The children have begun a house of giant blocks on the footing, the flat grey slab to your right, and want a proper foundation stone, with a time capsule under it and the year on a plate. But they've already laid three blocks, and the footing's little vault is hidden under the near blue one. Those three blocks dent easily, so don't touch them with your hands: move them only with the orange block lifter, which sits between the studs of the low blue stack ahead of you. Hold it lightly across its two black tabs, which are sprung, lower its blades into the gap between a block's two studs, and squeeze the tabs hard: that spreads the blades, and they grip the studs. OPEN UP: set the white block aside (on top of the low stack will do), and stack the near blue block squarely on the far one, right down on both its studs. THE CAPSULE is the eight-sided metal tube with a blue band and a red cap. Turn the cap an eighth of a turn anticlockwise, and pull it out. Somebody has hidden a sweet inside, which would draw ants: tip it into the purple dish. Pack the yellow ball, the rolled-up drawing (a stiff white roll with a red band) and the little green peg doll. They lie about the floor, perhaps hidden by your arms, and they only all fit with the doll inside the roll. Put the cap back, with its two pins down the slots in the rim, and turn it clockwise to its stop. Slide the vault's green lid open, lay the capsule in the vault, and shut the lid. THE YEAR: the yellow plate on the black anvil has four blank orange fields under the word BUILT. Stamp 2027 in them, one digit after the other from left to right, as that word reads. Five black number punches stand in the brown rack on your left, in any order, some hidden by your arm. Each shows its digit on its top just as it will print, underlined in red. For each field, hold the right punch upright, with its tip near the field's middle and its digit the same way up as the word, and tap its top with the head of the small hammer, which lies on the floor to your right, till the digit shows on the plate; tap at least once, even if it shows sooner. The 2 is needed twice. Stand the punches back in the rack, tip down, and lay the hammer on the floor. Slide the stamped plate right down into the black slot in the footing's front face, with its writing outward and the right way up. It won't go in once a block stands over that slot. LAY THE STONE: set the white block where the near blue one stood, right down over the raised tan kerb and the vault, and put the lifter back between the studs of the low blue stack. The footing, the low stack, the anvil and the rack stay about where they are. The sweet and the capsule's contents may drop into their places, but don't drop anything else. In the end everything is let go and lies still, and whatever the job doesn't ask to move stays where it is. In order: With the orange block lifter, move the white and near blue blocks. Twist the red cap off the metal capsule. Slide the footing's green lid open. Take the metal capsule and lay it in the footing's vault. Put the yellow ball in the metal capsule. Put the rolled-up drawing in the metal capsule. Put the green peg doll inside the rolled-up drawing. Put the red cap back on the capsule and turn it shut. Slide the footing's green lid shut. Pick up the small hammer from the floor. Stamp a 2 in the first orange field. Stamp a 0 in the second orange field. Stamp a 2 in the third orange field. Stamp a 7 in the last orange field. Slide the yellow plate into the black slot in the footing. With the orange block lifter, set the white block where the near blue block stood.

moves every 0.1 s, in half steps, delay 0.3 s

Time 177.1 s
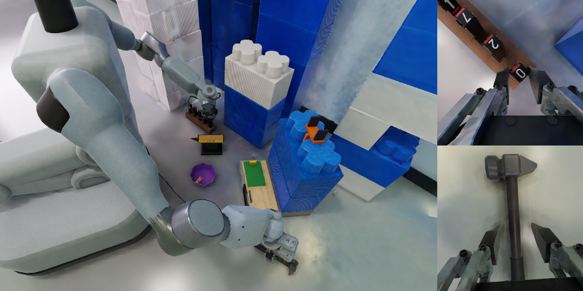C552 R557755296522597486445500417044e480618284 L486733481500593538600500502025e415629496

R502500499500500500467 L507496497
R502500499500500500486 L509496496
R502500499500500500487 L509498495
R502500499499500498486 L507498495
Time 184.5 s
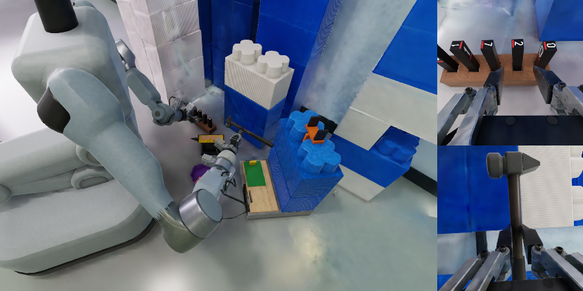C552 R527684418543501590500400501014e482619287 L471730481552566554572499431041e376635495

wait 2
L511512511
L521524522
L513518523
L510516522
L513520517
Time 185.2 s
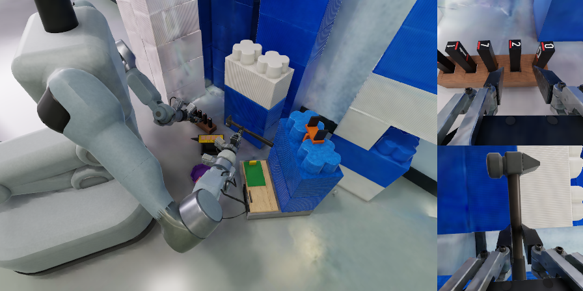C552 R527683418543500590500400500014e482619287 L473732482553566554572499430041e377636495

L514520520500498500500
L507512512
L504510511
L505510509
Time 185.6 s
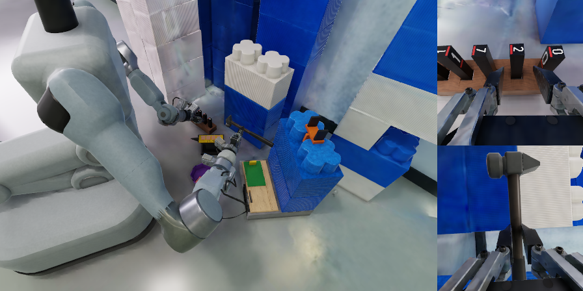C552 R527683418543500590500400500014e482619287 L476735485553565554572499431041e378637494

L506510510
L506510510
L506512510
L506512510
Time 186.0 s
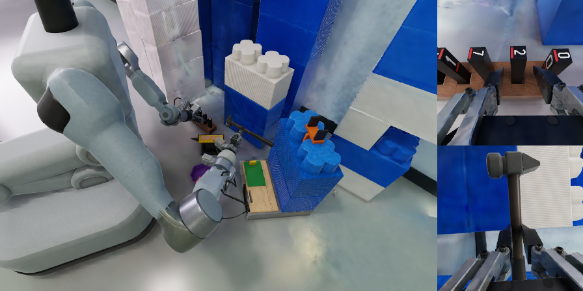C552 R527683418543500590500400500014e482619287 L478737487553565554572499431041e379637494

L503508507
L500504504
hold
hold
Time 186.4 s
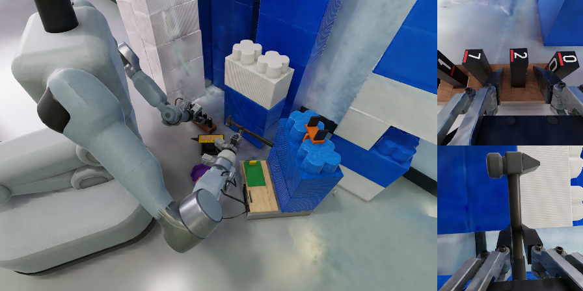C552 R527683418543500590500400500014e482619287 L479739489553565554572499431041e380638493

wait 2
L500500500498498501460
L500500500498498501460
L500498500500500500472
L498500501500500500483
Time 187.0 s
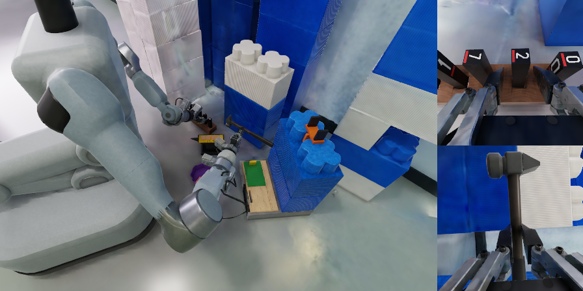C552 R527683418543500590500400500014e482619287 L479739489552566554573499431035e380638493

L500500500500500500483
L500498500500500500483
L501470502
L501440502
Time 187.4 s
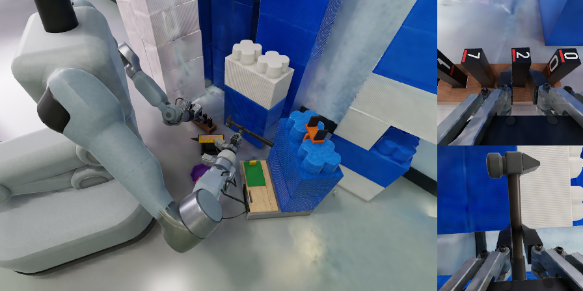C552 R527683418543500590500400500014e482619287 L479739489552566554573498432018e380637494

L496426495
L490428485
L486438458495508504490
L486446441491514510490
L502446439484518515490e488474520
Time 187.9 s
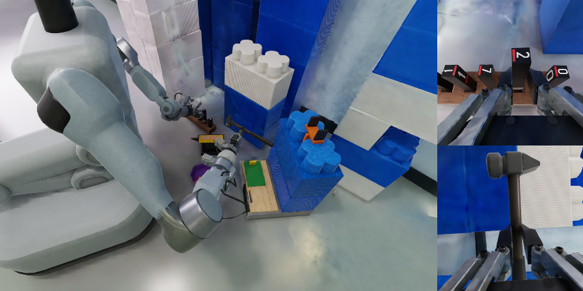C552 R527683418543500590500400500014e482619287 L478729489551566554573499432018e378633497

L522440445482522520490e499470524
L537434452483524517490
L542434452484528515490
L541442446489530511490
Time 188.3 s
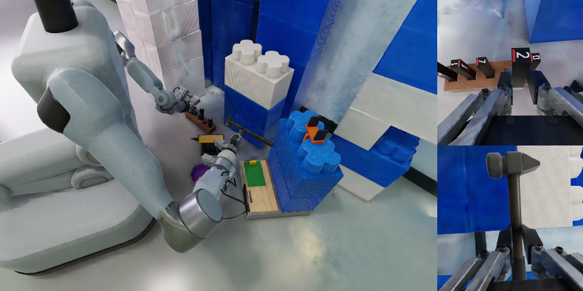C552 R527683418543500590500400500014e482619287 L476720478549576543566501425018e377628502

L545444444494532507490
L542458437498532501490
L543464439500532496490e519510495
L525480452500522496490
